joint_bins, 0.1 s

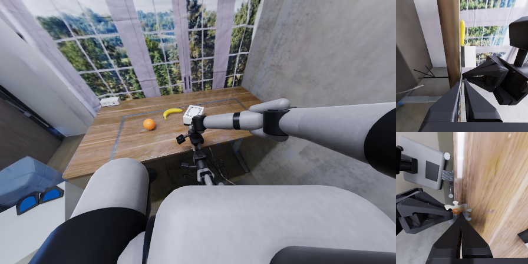R joints -58 1 -83 -69 -6 42 -59, 488 66 14, 0 -1 -100, 94 33 0, 0. L joints 24 14 -44 -100 97 -55 -27, 461 61 4, 97 25 3, -3 -1 100, 7. Torso joints 708. Base. Camera 63 63 571, 69 -1 -72, -1 -100 1

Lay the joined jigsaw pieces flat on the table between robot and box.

128 127 129 131 127 126 127 0 128 127 129 128 128 128 128 35 128 128 128 128
